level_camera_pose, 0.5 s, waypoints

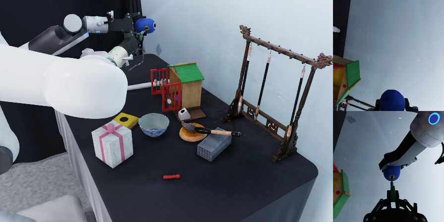R -101 298 950, 34 -11 93, -21 -98 -4, 9. L -94 287 1055, 93 12 36, -1 -94 34, 56. Camera 621, 0 54 84, 100 0 0
R475575488534489593479402496009 L477572514593512536499406534056

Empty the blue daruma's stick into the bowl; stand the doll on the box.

R482585479550506587499400507000 L477572514593512536499406534046
